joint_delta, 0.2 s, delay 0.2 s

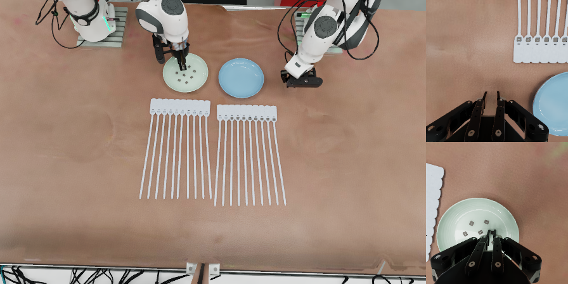R joints 57 17 7 -145 -3 160 143, 181 -115 22, -4 -2 -100, -97 -23 4, 12. L joints -19 0 -12 -169 -4 167 -29, 269 359 41, -1 0 -100, -1 -100 0, 27. Camera 860 20 1022, -31 1 -95, -2 100 1

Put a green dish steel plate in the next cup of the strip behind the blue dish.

R454566500703477365190500 L500500500500500500500499
